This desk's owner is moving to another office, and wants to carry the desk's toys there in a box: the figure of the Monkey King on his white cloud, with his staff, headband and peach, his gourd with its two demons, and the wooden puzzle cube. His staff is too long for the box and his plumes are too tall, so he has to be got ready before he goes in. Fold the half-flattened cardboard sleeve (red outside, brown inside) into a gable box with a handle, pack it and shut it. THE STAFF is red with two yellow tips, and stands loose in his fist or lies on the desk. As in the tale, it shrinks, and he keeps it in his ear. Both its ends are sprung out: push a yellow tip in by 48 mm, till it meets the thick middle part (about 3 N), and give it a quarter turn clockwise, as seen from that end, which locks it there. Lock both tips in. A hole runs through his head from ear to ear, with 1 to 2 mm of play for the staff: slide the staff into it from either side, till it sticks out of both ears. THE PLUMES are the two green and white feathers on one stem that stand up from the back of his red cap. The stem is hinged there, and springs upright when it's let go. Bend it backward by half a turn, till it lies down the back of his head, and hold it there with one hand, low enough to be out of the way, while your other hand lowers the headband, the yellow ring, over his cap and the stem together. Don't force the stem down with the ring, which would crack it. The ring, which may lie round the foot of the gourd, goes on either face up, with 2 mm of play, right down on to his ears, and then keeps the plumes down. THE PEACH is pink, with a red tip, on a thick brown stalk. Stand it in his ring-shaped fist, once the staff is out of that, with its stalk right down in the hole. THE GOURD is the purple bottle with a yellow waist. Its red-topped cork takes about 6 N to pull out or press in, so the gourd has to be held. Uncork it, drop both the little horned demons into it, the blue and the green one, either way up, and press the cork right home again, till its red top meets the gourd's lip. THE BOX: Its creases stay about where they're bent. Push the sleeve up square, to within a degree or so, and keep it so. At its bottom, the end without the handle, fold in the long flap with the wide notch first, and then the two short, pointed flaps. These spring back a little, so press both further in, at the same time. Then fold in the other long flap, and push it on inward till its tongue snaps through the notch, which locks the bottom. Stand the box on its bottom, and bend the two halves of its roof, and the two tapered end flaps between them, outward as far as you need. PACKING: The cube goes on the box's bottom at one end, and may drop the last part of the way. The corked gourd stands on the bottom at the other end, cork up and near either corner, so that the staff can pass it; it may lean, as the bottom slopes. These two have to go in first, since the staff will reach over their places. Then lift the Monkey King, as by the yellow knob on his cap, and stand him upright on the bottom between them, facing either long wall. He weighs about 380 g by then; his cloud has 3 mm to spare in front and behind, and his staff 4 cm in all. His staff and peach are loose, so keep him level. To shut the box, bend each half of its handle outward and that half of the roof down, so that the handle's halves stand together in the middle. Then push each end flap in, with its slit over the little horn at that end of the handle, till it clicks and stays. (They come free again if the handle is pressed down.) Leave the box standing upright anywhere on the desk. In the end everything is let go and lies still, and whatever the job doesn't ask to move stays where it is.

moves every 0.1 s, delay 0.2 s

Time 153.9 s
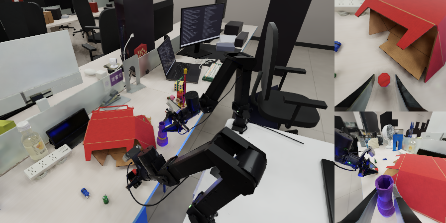C537 R494640407417520449447500585029 L467665370441565548563499578043

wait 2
L506487495
L512474491
L509469475499494500500
L504473462498487498500
L491487449498482497500
L481498443498481497500
L472510450498482498500
